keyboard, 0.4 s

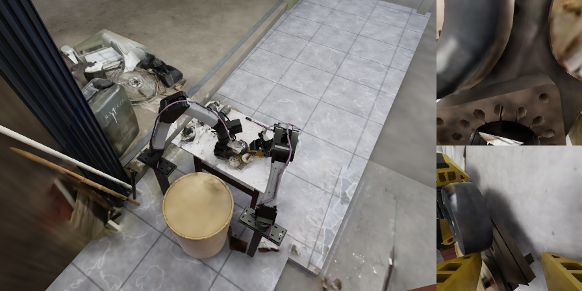R 186 1138 788, -74 67 6, 67 74 3, 55. L 43 1152 813, 16 99 4, -39 10 -91, 93. Camera 1172, 0 81 59, 100 0 0

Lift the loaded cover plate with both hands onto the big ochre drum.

R> x29 L> r1 x23
